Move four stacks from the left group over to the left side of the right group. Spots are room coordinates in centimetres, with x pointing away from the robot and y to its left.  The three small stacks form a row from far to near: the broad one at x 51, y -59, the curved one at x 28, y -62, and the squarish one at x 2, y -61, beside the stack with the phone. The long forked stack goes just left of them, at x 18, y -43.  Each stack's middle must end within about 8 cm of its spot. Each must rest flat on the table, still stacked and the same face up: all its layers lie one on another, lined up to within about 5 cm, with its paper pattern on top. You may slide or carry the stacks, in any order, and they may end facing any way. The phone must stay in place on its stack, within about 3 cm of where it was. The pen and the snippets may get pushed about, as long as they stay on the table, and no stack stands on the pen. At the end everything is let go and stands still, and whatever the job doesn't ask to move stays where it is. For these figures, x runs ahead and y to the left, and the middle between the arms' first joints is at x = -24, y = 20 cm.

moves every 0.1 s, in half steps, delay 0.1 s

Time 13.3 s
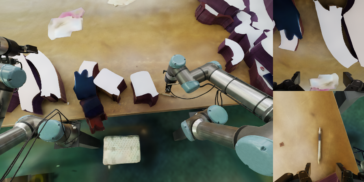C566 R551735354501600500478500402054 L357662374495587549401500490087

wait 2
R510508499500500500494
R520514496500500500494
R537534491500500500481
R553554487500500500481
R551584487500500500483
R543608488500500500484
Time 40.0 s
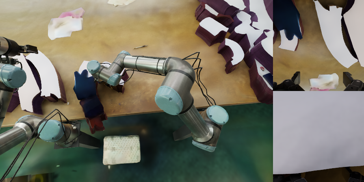C566 R443756370505599509589500454075 L357662374495587549401500490087

hold
hold
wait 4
R505500509
R506500519500498500500
R505498535502506500500
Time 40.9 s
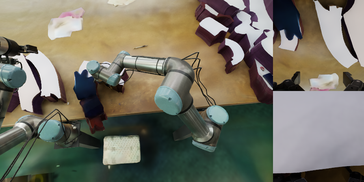C566 R443757370505599509589500454075 L357662374495587549401500490087

R504498549504516498500
R499498560504526498500
R498498570504534496500
R497498574504538496500
R499498576504540496500
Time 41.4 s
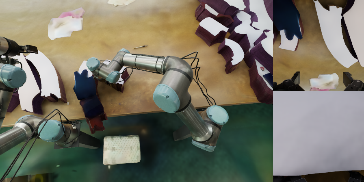C566 R443756378507599510584500445075 L357662374495587549401500490087

R505498581504546498500
R510498585502552498500
R518498590502556500500
R526498595502560500500
R535498598500562500500
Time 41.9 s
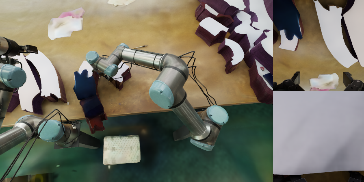C566 R444756390510599510567500426075 L357662374495587549401500490087

R545498600500566500500
R559498600500566500500
R572500597500566500500
R588500592500564500500
R601500585500564500500
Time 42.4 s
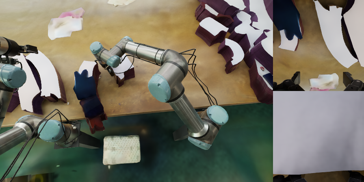C566 R452756404513599506539500408075 L357662374495587549401500490087

R616498577500560500500
R624496569500558500500
R635496560500554500500
R642496551500550500500
R651496540500548500500
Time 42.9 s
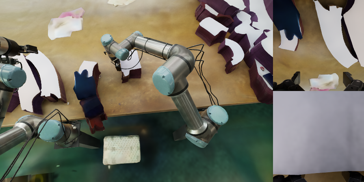C566 R470756414514599501510500401075 L357662374495587549401500490087

R658496530500544500500
R663498521500540500500
R667498513500538500500
R670498503500534500500
R671498495502532500500
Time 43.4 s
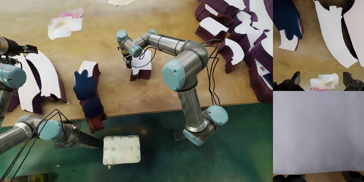C566 R491756418514599499491500400075 L357662374495587549401500490087

R674498486502530500500
R675498480502528500500
R675498472500524500500
R676498468500522500500
R674498462500520500500
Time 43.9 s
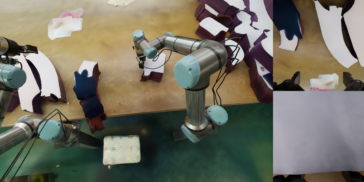C566 R519756415514599497475500403075 L357662374495587549401500490087

R675498458500518500500
R673498451500514500500
R674498445500512500500
R672498441500510500500
R670498437502508500500
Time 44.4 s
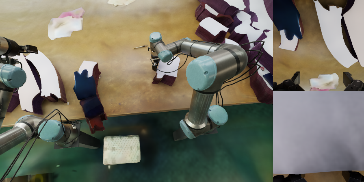C566 R545756408513599495467500406075 L357662374495587549401500490087

R669498433
R669498429502502500500
R667498425500498500500
R666498423500494498500
R664500420500492498500
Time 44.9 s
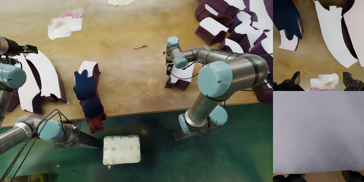C566 R570756398513599495466500406075 L357662374495587549401500490087

R662500420500488498500
R660500418500486500500
R658500418500482500500
R658500420500480500500
R658500420500478500500
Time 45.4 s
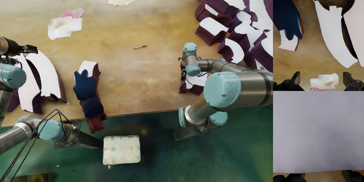C566 R592756388514599496472500404075 L357662374495587549401500490087

R658500422500476500500
R657500424502474500500
R657502428502472500500
R657502432502472500500
R658502438500470498500
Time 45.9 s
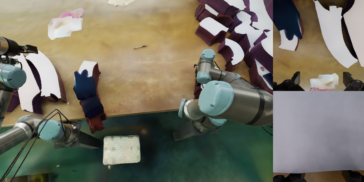C566 R616756377513599498485500401075 L357662374495587549401500490087

R660502442500472498500
R663500450500472498500
R667500457500472498500
R669500469500476500500
R675500480500478500500
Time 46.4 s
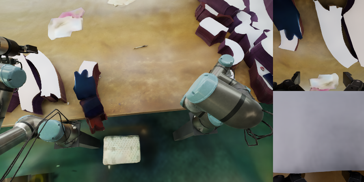C566 R640756369514599500500500400075 L357662374495587549401500490087

R669500495500484500500
R664498509500488500500
R637498514500492498500
R611498518
R575500513
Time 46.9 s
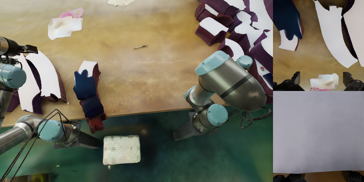C566 R664756369514599501508500400075 L357662374495587549401500490087

R547500508
R526500504
R514498503
R508498501
R504498500
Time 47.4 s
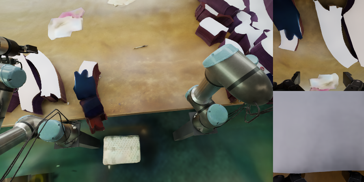C566 R671756370514599501509500400075 L357662374495587549401500490087

hold
hold
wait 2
R486492499 L502506496498494500500
R472486497 L505514492496490502500
R450456496 L511530485492476499500
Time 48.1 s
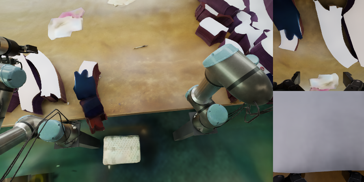C566 R671755370515599502509500400075 L357662373495587548401500489087

R434428494 L518546478488466499500
R423382503500500504500 L525566466482448496500
R419342513 L532582459478436494500
R434316546499500508500 L539596451477424492495
R451302576499500510500 L543604446475418490495
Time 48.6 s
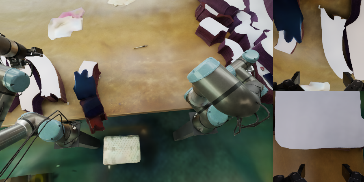C566 R661740371514599502509500400075 L360671369487591539406501466087

R472298606499500514506 L545610442475412488493
R488300627499500516506 L546612440475410486490
R501302643498500518508 L548616440478408482495
R507304649498500518508 L548616440478408480500
R510308652498500518506 L550616440480408476500
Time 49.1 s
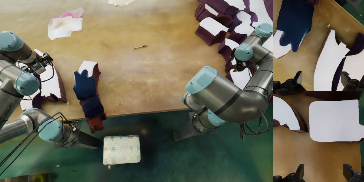C566 R659710388506600501509501400081 L367688361481596519431501427078

R512312652498500518505 L550616440482408474500
R511330640498498518500 L552618440484408472500
R509348627499498516500 L552616440486408473500
R507380601497498514500 L553616443491408471495
R505408579497500510500 L553616443493408471495
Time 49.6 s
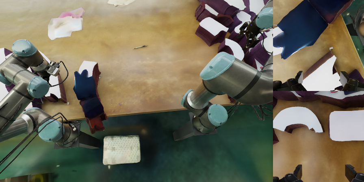C566 R661685408499600501509501400086 L374703353488599505468501405078

R501440550497500506500 L551614444497410470494
R499464530 L551612444499412470490
R499482516 L547600450503420472500
R497492508 L542590456502428476500
R498498504 L533570465504444482500
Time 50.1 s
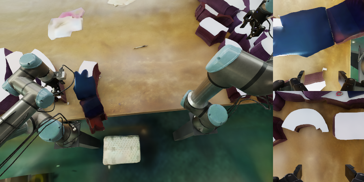C566 R662676415496600500509500400086 L382722344504600501518501402068

L524556474503456486500
L516536483503472490500
L509522491501482494500
L507512495500490496500
L504506496
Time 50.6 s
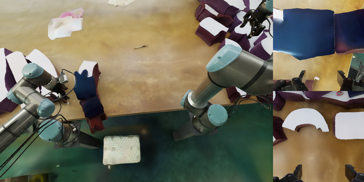C566 R661676416495600500509500400086 L385728341509600504535500406068

L502502498
hold
hold
hold
hold
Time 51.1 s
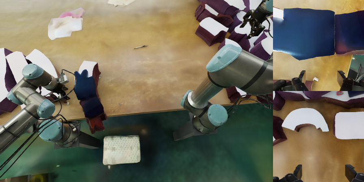C566 R661676416495600500509500400086 L385728341510599504536500407068

hold
L498514502500502500500
L496528502500504500500
L494560503500506500500
L492588503500508500500
L492612503500508500500
L494628501
L496622500
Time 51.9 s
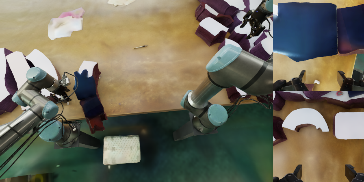C566 R661676416495600500509500400086 L385740341510599504533500406068

L498610498
L508588501
L518568506
L529544509500500498500
L539528514
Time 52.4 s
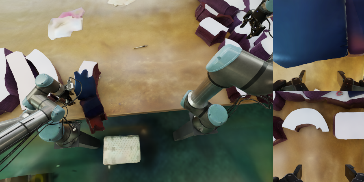C566 R661676416495600500509500400086 L386754342511599504532500405068

L547514516500500496500
L551506517501500494500
L556502521
L562500526
L569500532502504496500
